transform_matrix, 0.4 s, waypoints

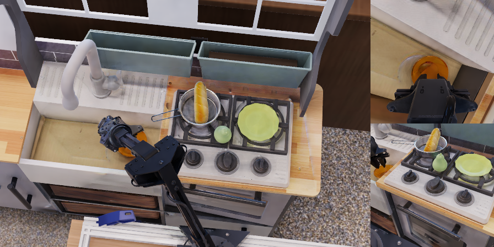R 295 236 -41, 27 -12 -95, 44 -87 24, 21. Camera -210 29 1257, 40 5 -92, 13 -99 0
matrix: 0.856 0.440 0.271 0.295 0.484 -0.866 -0.123 0.236 0.181 0.236 -0.955 -0.041; gripper: 0.021

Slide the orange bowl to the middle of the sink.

matrix: 0.854 0.442 0.273 0.296 0.485 -0.867 -0.114 0.237 0.186 0.230 -0.955 -0.043; gripper: 0.020
